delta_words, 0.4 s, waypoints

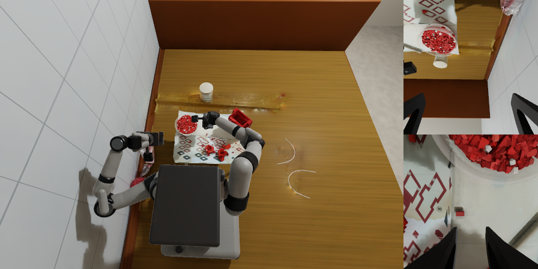R 6 1222 690, -19 98 5, 2 -4 100, 29. L -273 964 483, 2 83 55, -100 1 2, 89. Camera 1315, -2 89 46, 100 2 0

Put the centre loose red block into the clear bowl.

R right 14 down 56 near 15 tipnear 2 ccw 3 tipright 1 open 1 L close 1
